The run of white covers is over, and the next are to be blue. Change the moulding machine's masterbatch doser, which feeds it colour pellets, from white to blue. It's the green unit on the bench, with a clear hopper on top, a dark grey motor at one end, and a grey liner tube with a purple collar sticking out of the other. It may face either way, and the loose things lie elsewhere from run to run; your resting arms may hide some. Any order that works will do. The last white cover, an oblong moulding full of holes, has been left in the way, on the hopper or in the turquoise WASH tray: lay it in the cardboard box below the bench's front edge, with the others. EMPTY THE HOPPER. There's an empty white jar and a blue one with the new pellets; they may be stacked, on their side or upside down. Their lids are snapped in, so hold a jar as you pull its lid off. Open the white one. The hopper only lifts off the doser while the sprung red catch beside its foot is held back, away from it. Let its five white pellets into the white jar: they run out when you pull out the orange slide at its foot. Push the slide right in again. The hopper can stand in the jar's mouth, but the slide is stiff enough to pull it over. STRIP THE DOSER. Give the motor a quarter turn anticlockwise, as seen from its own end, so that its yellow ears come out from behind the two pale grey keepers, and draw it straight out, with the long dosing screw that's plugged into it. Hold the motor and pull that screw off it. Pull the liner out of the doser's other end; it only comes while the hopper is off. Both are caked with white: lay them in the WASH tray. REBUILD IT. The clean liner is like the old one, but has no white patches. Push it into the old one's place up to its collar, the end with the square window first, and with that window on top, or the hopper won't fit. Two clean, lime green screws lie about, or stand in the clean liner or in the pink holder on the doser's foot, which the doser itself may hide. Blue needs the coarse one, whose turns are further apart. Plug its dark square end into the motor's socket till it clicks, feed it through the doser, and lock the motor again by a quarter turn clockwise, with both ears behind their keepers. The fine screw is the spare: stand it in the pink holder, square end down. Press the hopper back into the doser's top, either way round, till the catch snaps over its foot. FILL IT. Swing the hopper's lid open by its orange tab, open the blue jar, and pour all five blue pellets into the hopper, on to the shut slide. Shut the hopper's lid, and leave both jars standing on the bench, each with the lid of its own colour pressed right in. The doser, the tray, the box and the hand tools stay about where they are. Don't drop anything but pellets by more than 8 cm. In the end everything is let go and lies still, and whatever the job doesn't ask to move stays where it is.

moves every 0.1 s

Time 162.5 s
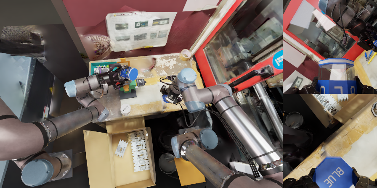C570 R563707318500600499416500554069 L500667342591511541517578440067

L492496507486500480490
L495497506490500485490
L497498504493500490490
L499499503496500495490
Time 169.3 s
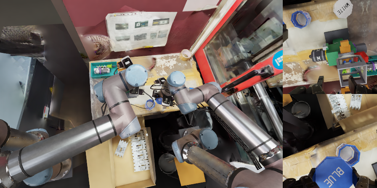C570 R552711317500600500402500522069 L504672337499590544400498501050

R453529491500440500490 L456426561475482496500
R459533492500445500490 L457437559479485496500
R471532495500458500490 L465461548484488497500
R480529496500470500490 L473482537489492498500
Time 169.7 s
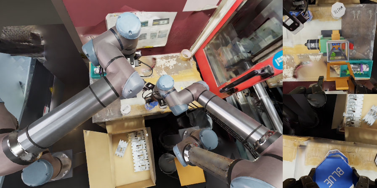C570 R541718315500600500404500474069 L494655352496597524401500487050

R489522497500481500490 L483494524493495498500
R495514498500489500490 L490500514496497499500
R498509498500494500490 L495501508
R499505499 L497501504
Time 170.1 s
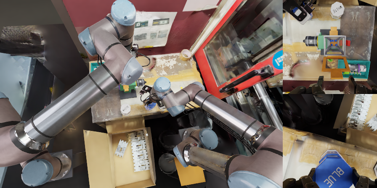C570 R538723315500600500409500459069 L490653358496598519402500482050

R500503499 L499500502
R500502499
hold
hold
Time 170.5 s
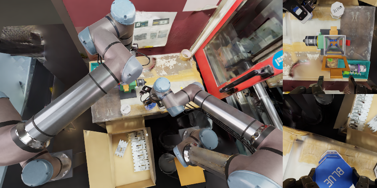C570 R538723314500600500409500458069 L490653358497598518402500482050

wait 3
R501504501
R501509501501501500490
R501513501
R501516501
R501515501
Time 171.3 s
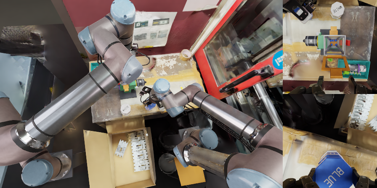C570 R539726314500600501409500458069 L490653358497598518402500482050

R500514500
R500513500
R500512500
R500512500
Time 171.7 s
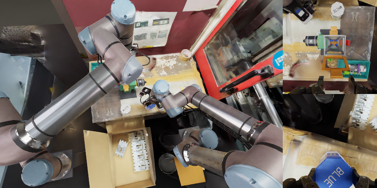C570 R539729314500600501409500458069 L490653358497598518402500482050

R500511500
R500508500
R500506500
R500503501
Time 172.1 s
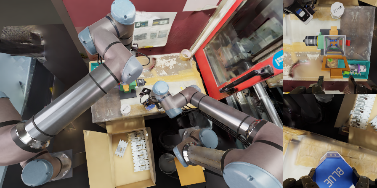C570 R539731315500600501409500458069 L490654358496598518402500482050

R500503500
R501502499
R501502499
R501502499
R501502499
R501502499
R501502499
R501502499
R501502499
R501502499
R501501499500500500520 L499505499
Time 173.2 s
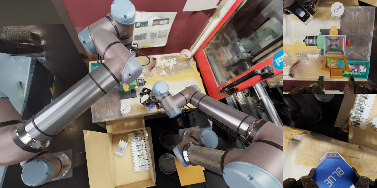C570 R538731315500600501409500458069 L490653358497598518402500482050

R500499500500500500520 L498510498
R500499500500500500520 L498520500
R500499500500500500520 L498529502
R500492500500500500519 L498529503
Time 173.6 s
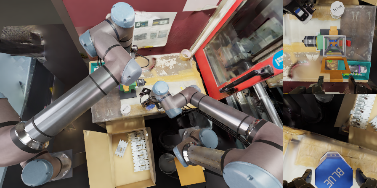C570 R539731315500600501409500458087 L490657358497598518402500482050

R500484500 L498527504
R501465501 L499519503
R502448501 L499512502
R519442504 L499507501501500500460
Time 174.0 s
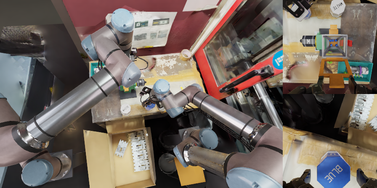C570 R539725314500600501409500458088 L489662359497598518402500482050

R536440507 L500504500501500500460
R540451508 L500502500501500500460
R540462508
R529475505 L500500500500500500464
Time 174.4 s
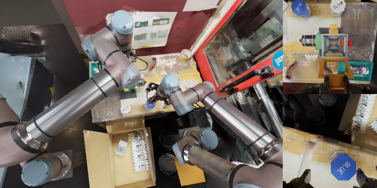C570 R547713316500600501409500458088 L489663359497598519402500482029

R518485504 L500500500500500500471
R510491502 L501499495503500501471
R504495502 L502499491506500501471
R502496501 L503498482512500502490
